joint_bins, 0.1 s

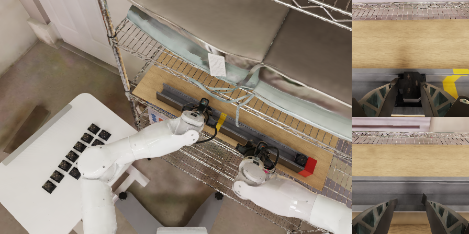R joints 71 -32 -79 -142 139 -21 -71, 404 -317 239, 70 -40 -58, -50 -86 -1, 40. L joints 5 -75 -9 -87 -120 36 56, 554 -117 243, 62 -35 -70, -49 -87 0, 30. Camera 72 22 1206, 43 -2 -90, 0 -100 2

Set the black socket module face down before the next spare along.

128 128 128 128 128 128 128 117 130 135 125 128 133 133 122 82
